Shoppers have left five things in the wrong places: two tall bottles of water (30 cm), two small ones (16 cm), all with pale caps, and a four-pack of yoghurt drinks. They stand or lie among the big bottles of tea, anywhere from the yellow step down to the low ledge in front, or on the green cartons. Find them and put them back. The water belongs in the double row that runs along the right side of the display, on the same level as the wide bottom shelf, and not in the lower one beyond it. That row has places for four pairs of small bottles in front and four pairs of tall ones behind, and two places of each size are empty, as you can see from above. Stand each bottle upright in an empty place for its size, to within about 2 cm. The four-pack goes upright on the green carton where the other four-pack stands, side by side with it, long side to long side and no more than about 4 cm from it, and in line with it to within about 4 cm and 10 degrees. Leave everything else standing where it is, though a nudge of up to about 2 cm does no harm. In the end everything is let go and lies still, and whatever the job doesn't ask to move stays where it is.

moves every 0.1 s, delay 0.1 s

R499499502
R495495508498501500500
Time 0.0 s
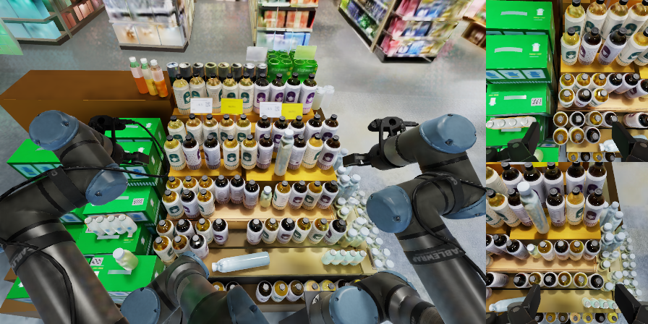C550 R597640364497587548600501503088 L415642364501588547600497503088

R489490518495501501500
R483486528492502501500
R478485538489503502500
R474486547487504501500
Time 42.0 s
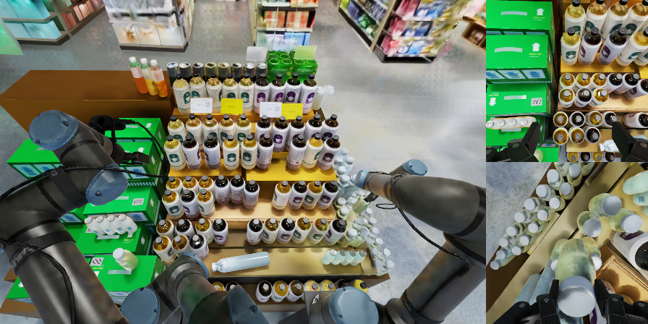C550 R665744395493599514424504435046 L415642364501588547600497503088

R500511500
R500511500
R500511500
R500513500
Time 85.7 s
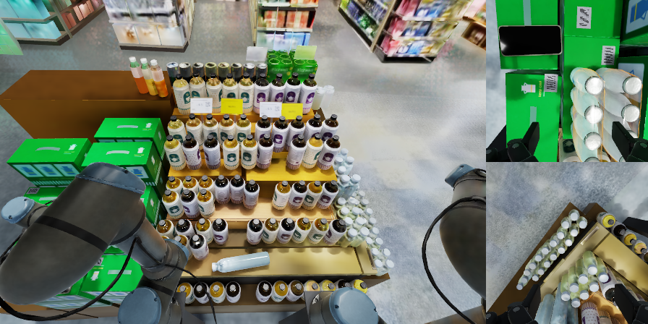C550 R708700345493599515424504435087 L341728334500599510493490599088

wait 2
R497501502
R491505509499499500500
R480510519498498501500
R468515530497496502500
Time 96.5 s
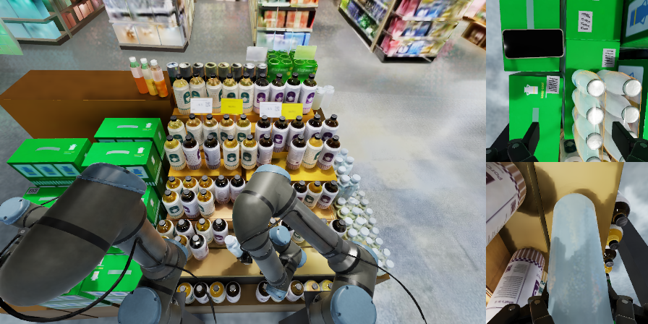C550 R500781339444583504497503400060 L341727333500599510493490599088

R490488504498503522490
R493490504499502517490
R495492503499502512490
R497496501500501506490
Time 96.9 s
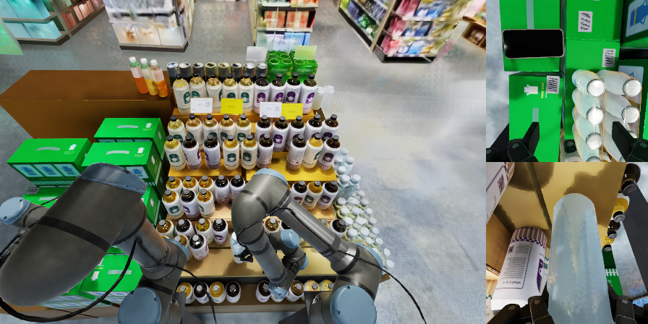C550 R497777340425566506493501400060 L341727333500599510493490599088

R498498501500500503490
hold
hold
hold
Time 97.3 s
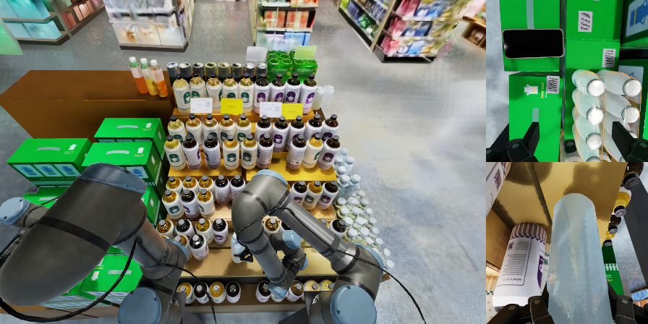C550 R497777340424564506493500400060 L341727333500599510493490599088

hold
R500501500
R500505499
R501511498
R501514497
R500513498
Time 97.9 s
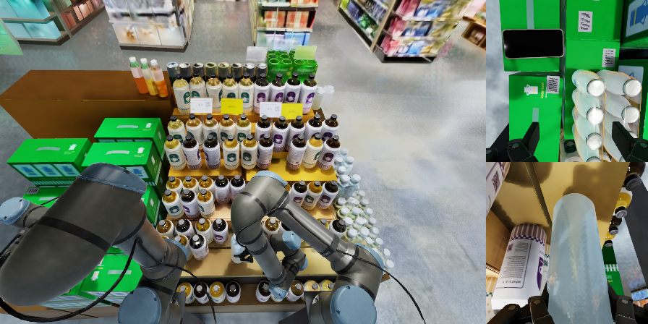C550 R497780340423564506493501400060 L341727333500599510493490599088

R500511499
R500508500
R501506499
R500503499
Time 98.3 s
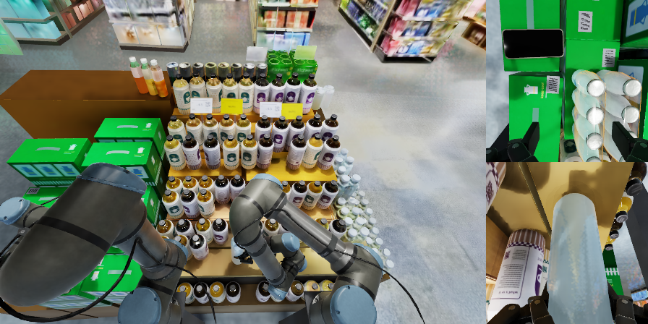C550 R497783340423564506493501400060 L341727333500599510493490599088

hold
R500501500499500500528
R500501500499500500528
R500501500500500500528
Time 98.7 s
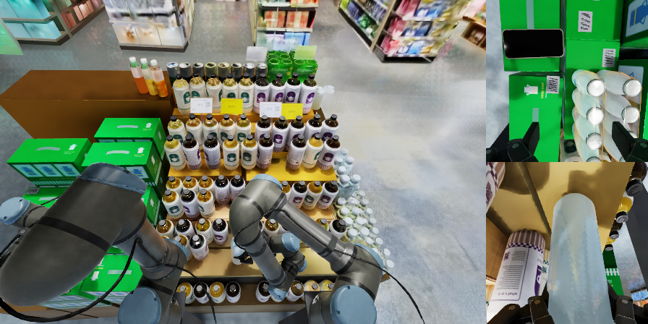C550 R497783340423564505493500400067 L341727333500599510493490599088

R500500500500500500520
R500500499500500500508
hold
hold
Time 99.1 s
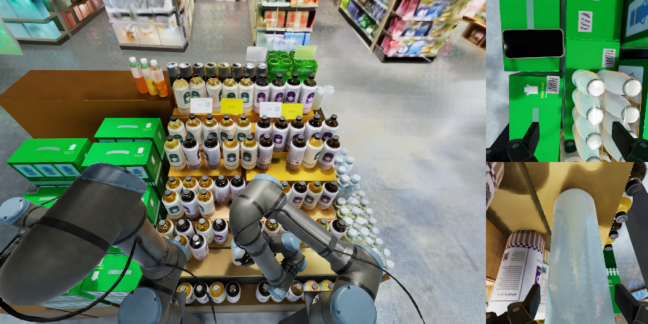C550 R497783340423564505493500400088 L341727333500599510493490599088

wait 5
R502495500500500498500
R504489500
R509472500500499493500
R513459500500499490500
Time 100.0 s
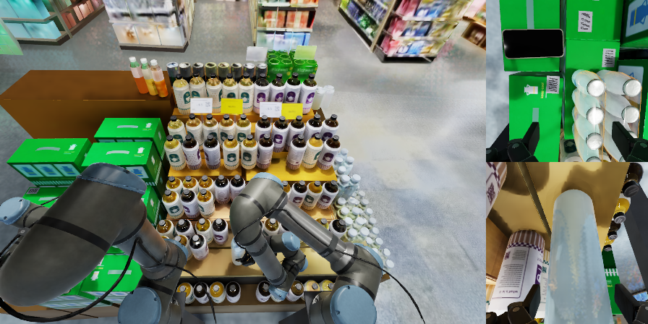C550 R498780339426567505493500400088 L341727333500599510493490599088

R514451501501499484500
R511454501501498482500
R504466501501498479500
R500475501500498479500
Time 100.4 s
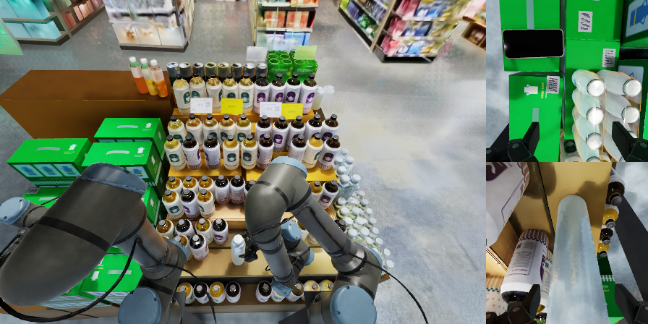C550 R503763339443582503495501400088 L341727333500599510493490599088

R497484500500498479500
R497483501500498479500
R497484501500498479500
R496483501500498478500
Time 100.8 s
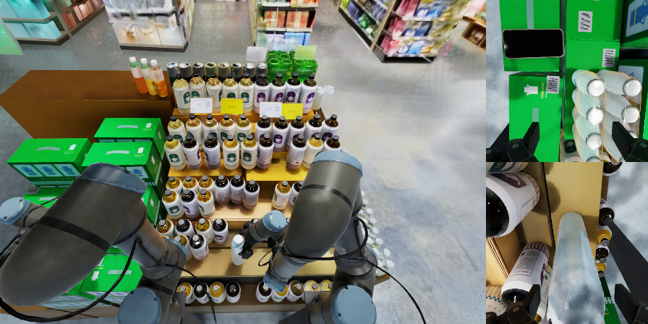C550 R502758339467595501498501400088 L341727333500599510493489599088

R497484501500498479500
R496483501500498478500
R497486501500498483500
R497488501500498486500
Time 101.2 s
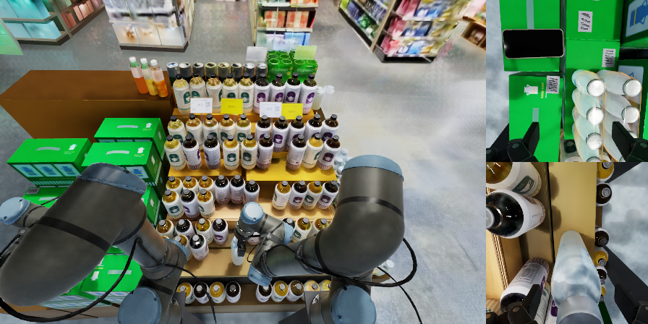C550 R501753339494600500500500400088 L341727333500599510493489599088

R499495500501499493500
R498497501
hold
hold
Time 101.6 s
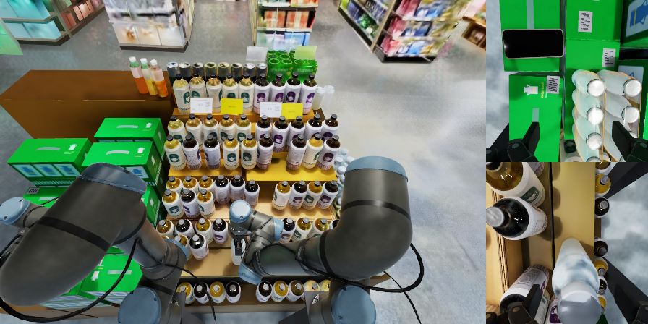C550 R501752339500600500501500400088 L341727333500599510493489599088

hold
R500500501500500501478
R500501501499500501478
R501501501499500501460
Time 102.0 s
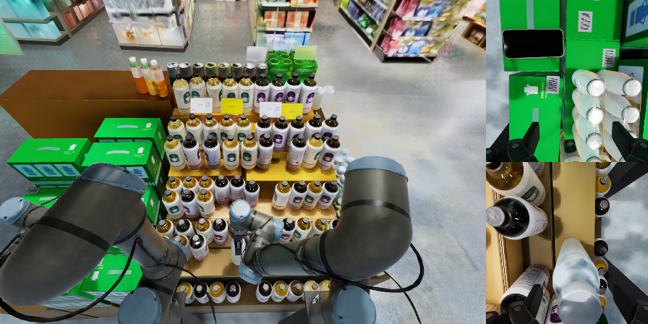C550 R501751340499600500501500400070 L341727333500599510493489599088

R501501500500500500460
R500500500500500500460
R500500500500500500460
R500500500500500500460
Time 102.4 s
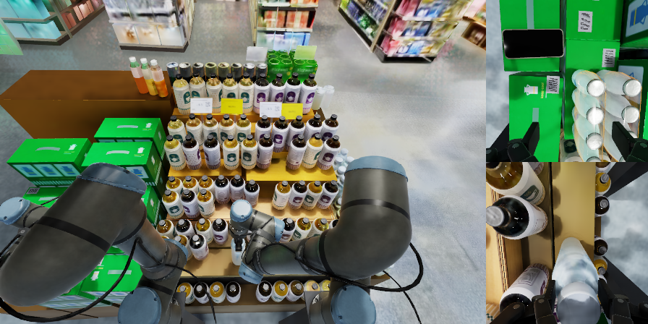C550 R501752340499600500501500400054 L341727333500599510493490599088

R500500500500500500460
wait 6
R500498500
R500496500
R500489500
R499483500
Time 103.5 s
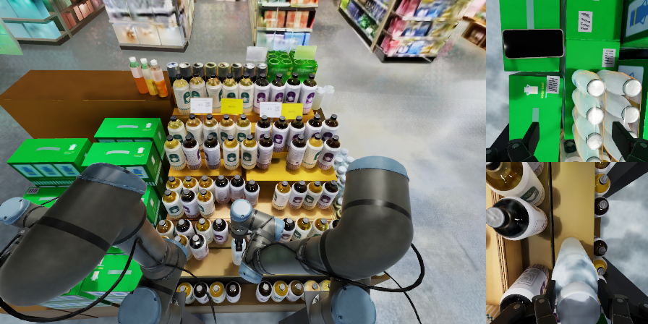C550 R501751340500600499501499400053 L341727333500599510493489599088

R507466502
R515454503
R530450507
R539457508
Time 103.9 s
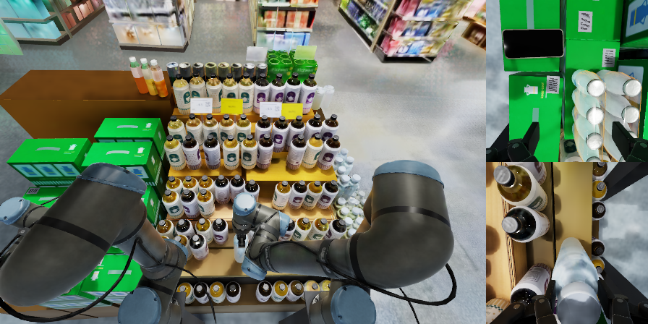C550 R506736340500600499501499400053 L341727333500599510493489599088

R548463510
R549464509
R550465509
R549465509
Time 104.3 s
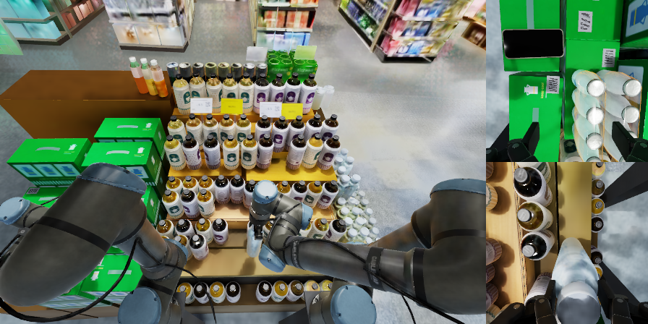C550 R525723343500600499501499400053 L341727333500599510493489599088

R549465509
R549465509
R548464510
R548465510
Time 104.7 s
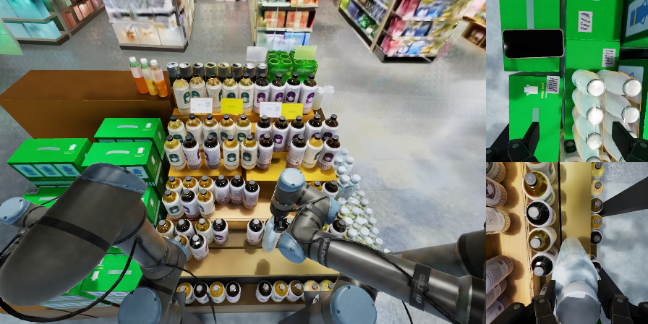C550 R543711346500600499501499400053 L341727333500599510493489599088

R548464510
R549465509
R549464510
R549465510
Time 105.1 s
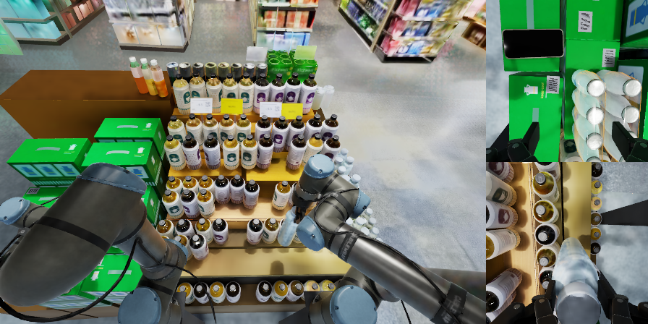C550 R561698349500600499501499400053 L341727333500599510493489599088

R549464510
R549464509
R544468509
R539471508
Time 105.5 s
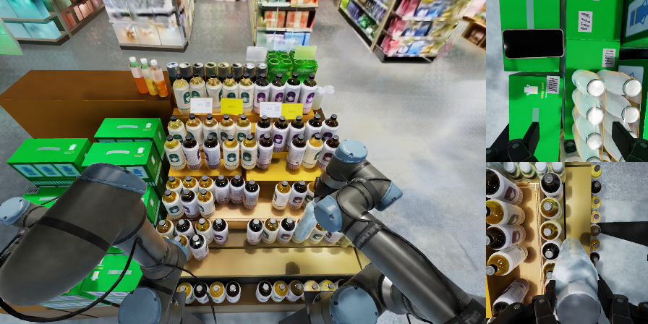C550 R579685352499600499501499400053 L341727333500599510493489599088

R528480506
R520485504
R508494502
R503496501
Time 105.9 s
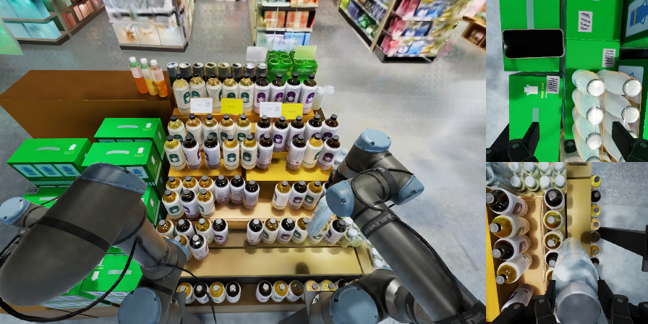C550 R587679353499600499501499400053 L341727333500599510493490599088

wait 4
R500498503
R501493510500498500490
R503486520500496500490
R505479530500493499490
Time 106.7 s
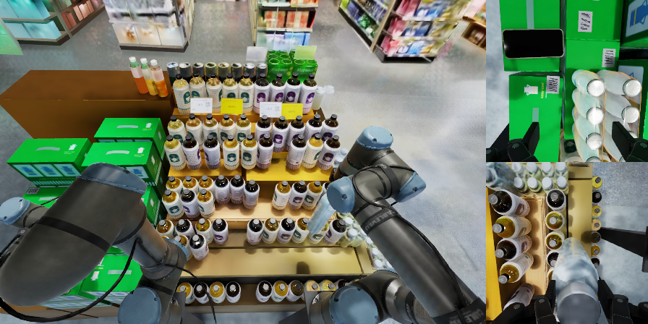C550 R588677356499600499504499400053 L341727333500599510493490599088

R508475540500491499490
R512472550500489499490
R518471559500487500490
R524472565500486500490
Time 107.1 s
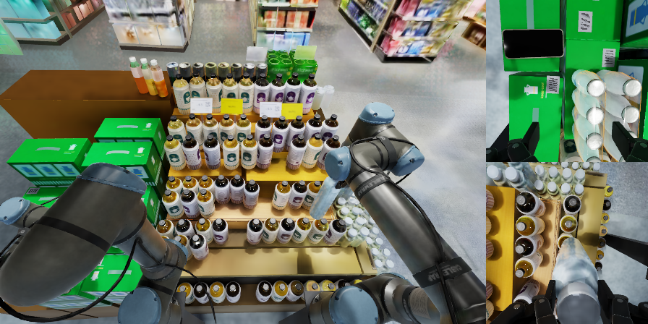C550 R591668370500600500515500401053 L341727333500599510493490599088

R531475571500485500490
R537480574500485500490
R545485576500484500490
R552491574500483500490
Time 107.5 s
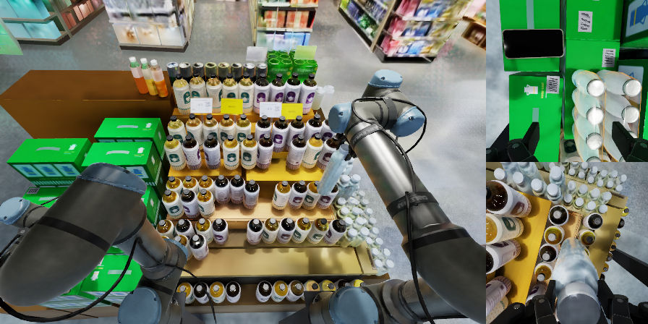C550 R603659396500600500533500406053 L341727333500599510493490599088

R559497571500483500490
R564503566500484500490
R567509560500485500490
R568514553500485500490
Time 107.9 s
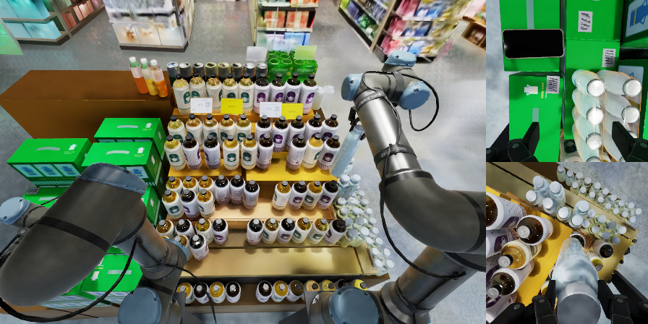C550 R629659424500600500554500416053 L341727333500599510493490599088

R566517544500486500490
R562519536499488500490
R556518527499490500490
R547517520500491500490
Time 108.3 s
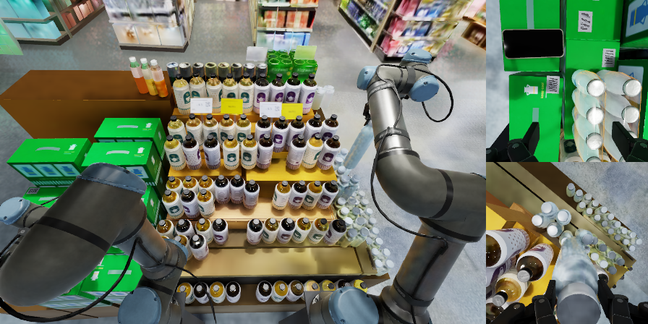C550 R649664436500600500566500425053 L341727333500599510493490599088

R536514513500493500490
R522509508500496500490
R510504504
R503502500
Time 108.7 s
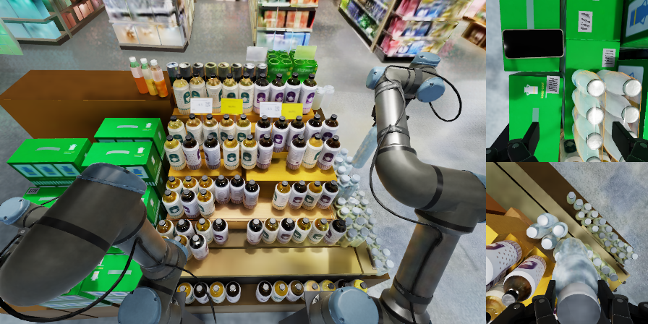C550 R661668441500600500572500430053 L341727333500599510493490599088

hold
hold
hold
hold
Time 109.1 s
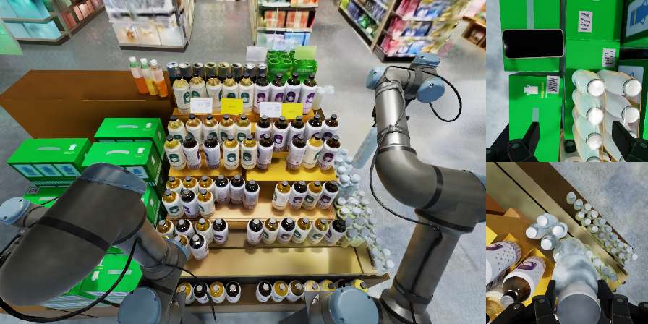C550 R662669441500600500572500430053 L341727333500599510493490599088

R500502501
R500505502
R499510502
R499514502
R499515502
R499511502
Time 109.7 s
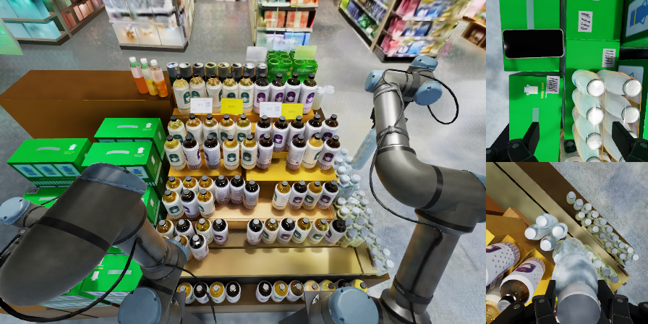C550 R662672441500600500572500430053 L341727333500599510493490599088

R499511501
R499511500
R499510500
R499509500
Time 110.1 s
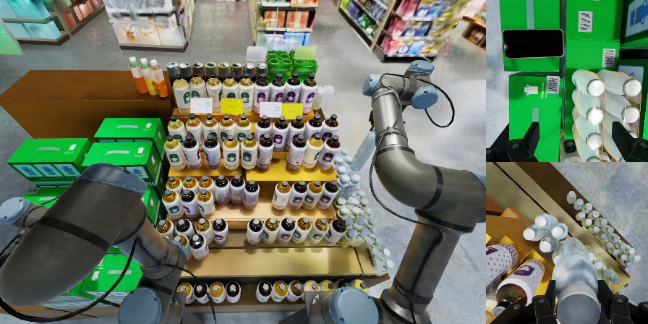C550 R662677442500600500572500430053 L341727333500599510493490599088

R499509500
R499509500
R499512500
R499514501
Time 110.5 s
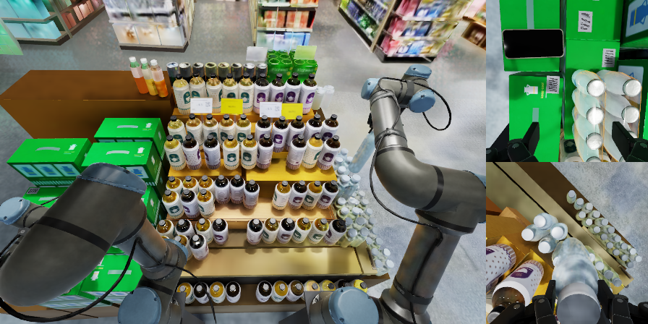C550 R662681442500600500572500430053 L341727333500599510493489599088

R499512500
R499512500
R499514500
R499516501
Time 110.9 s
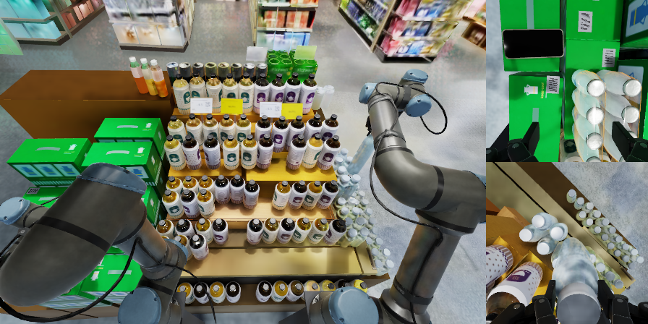C550 R662685442500600500572500430053 L341727333500599510493490599088

R499516501
R499516500
R499517500
R499518500
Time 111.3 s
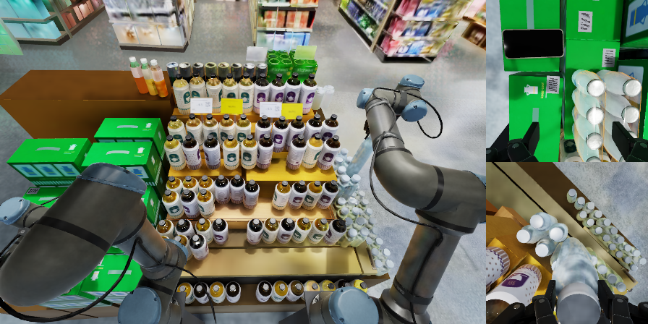C550 R662690442500600500572500430053 L341727333500599510493490599088

R499518500
R499518500
R499518500
R499518501
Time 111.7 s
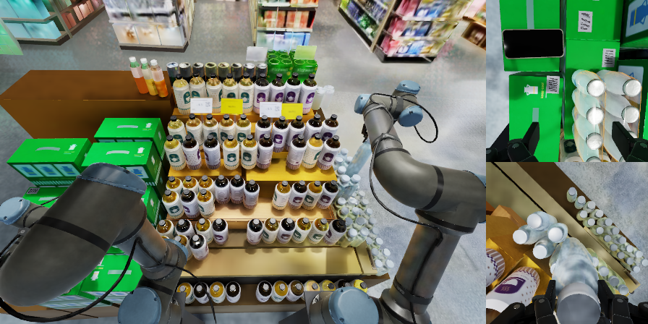C550 R662697442500600500572500430053 L341727333500599510493490599088

R499518501
R499518501
R499518500
R499518500
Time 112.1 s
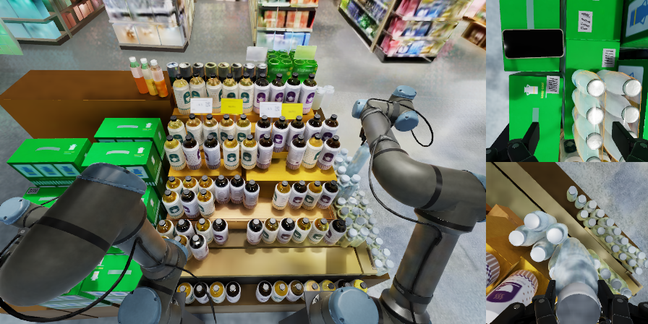C550 R662703442500600500572500430053 L341727333500599510493490599088

R499518500
R499518500
R499518500
R499518500
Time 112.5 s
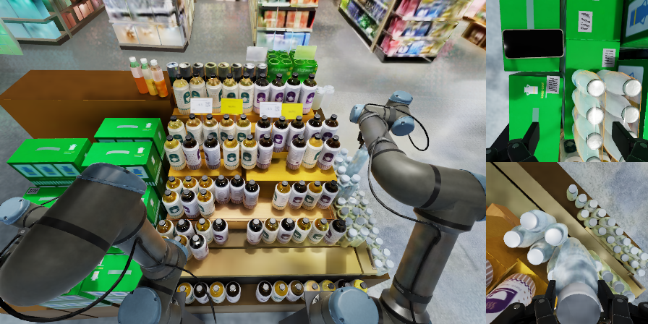C550 R662708442500600500572500430053 L341727333500599510493490599088

R499518500
R499518500
R499518500
R499519500
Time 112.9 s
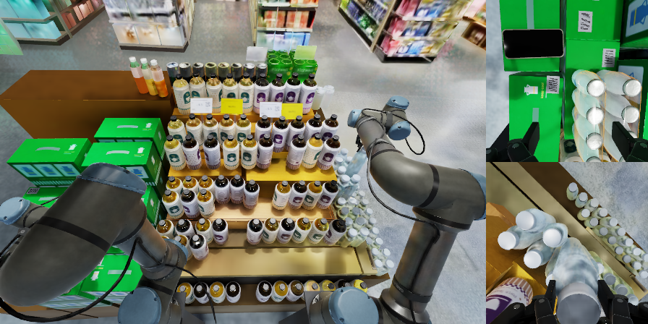C550 R662714442500600500572500430053 L341727333500599510493490599088

R499518500
R499518500
R499518500
R499519500
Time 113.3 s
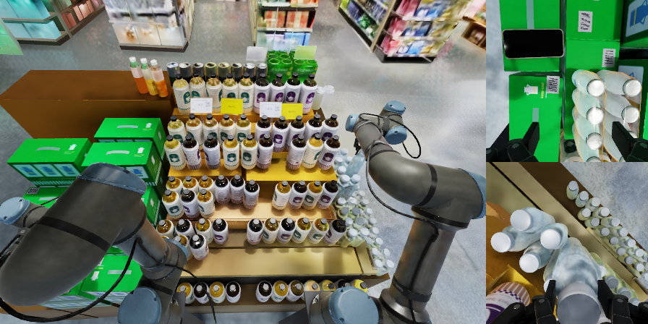C550 R662720442500600500572500430053 L341727333500599510493490599088

R499518500
R499518500
R499518500
R499518500
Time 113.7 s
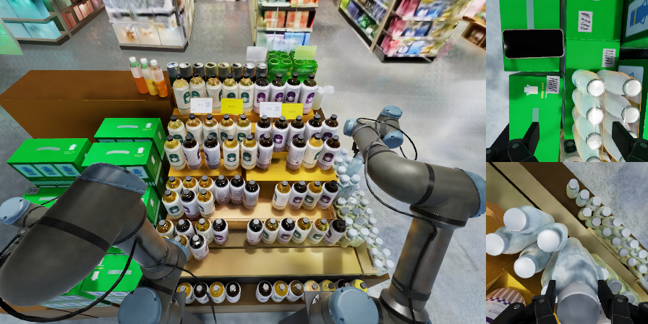C550 R662726442500600500572500430053 L341727333500599510493490599088

R499517500
R499518500
R499518500
R499519500
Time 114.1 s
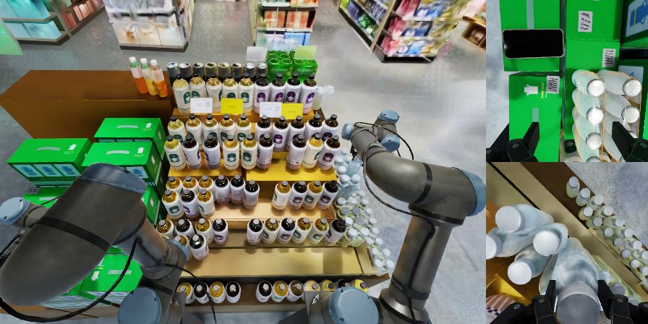C550 R662732442500600500572500430053 L341727333500599510493490599088

R499518500
R499518500
R499518500
R499518500
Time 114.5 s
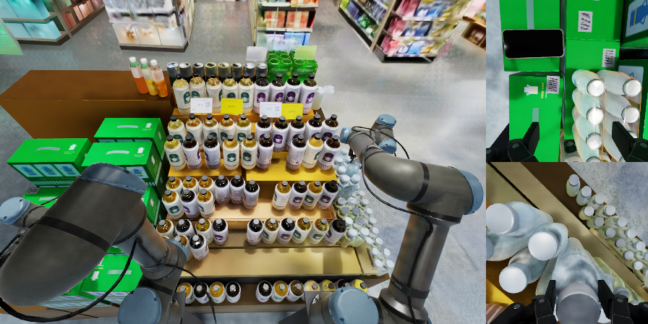C550 R662738442500600500572500430053 L341727333500599510493490599088

R499518500
R499518499
R499518499
R499518499
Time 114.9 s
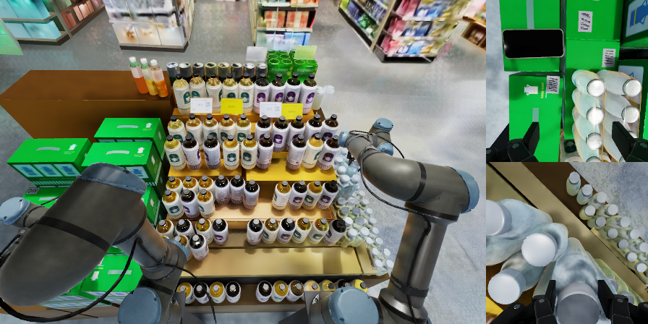C550 R662744442500600500572500430053 L341727333500599510493490599088

R499517500
R499516500
R499512500
R499509500
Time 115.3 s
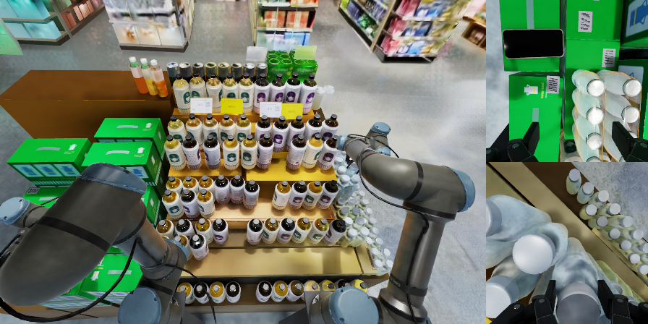C550 R662749442500600500572500430053 L341727333500599510493490599088

R499505500
R499504500
R499502499500500500514
R499502499500500500509
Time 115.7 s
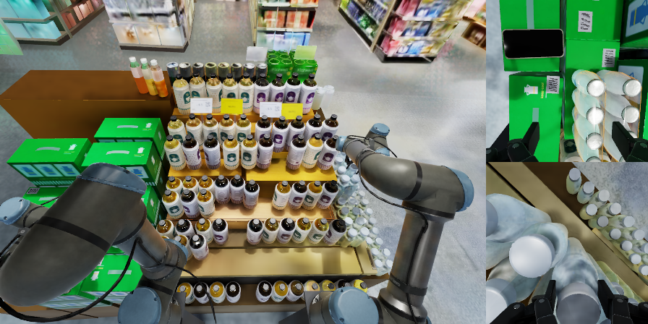C550 R662750442500600500572500430053 L341727333500599510493490599088

R499501499500500500509
hold
hold
hold
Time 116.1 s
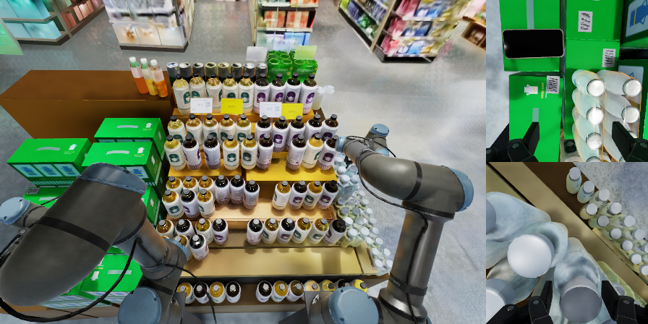C550 R662750442500600500572500430062 L341727333500599510493489599088

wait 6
R500494500
R500489500
R499472498500500500526
R498459496500500500526
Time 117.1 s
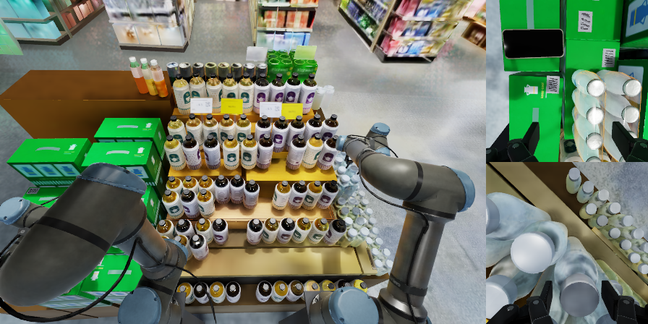C550 R661746441500600500572500430064 L341727333500599510493489599088

R492453481500500500524
R486457468500500500512
R485468465
R488476472
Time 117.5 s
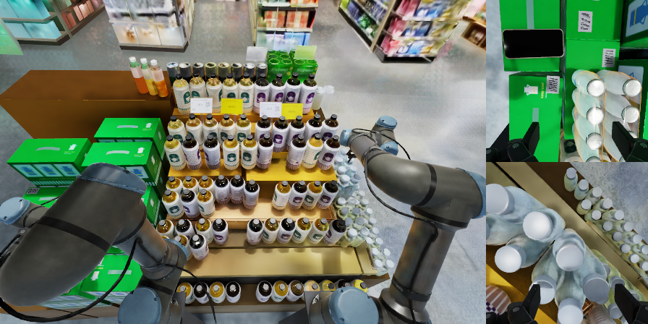C550 R658732434500600500572500430088 L341727333500599510493489599088

R494489485
R498495493
hold
hold
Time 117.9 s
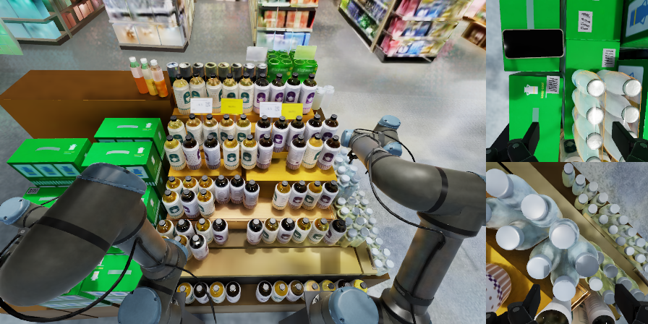C550 R656727428500600500572500430088 L341727333500599510493489599088

hold
hold
hold
hold
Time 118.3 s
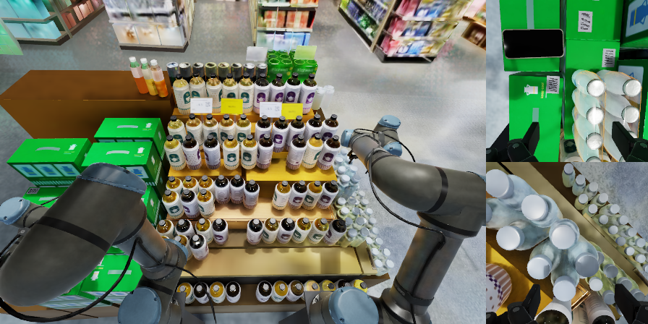C550 R656727429500600500572500430088 L341727333500599510493489599088

hold
hold
hold
hold
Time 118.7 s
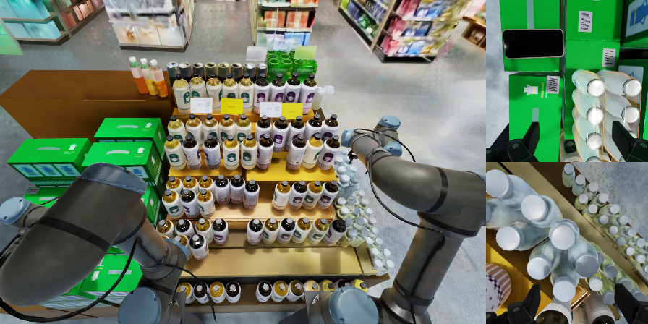C550 R656727428500600500572500430088 L341727333500599510493489599088

hold
hold
hold
hold
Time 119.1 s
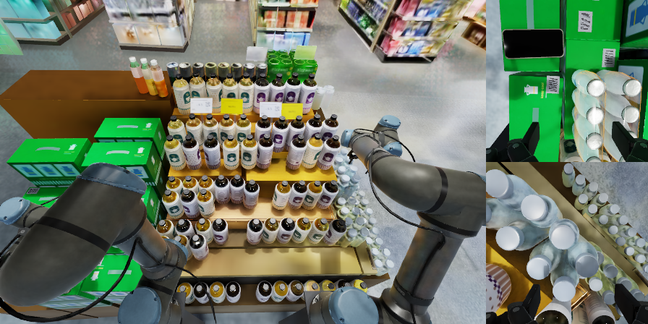C550 R656727428500600500572500430088 L341727333500599510493489599088

done
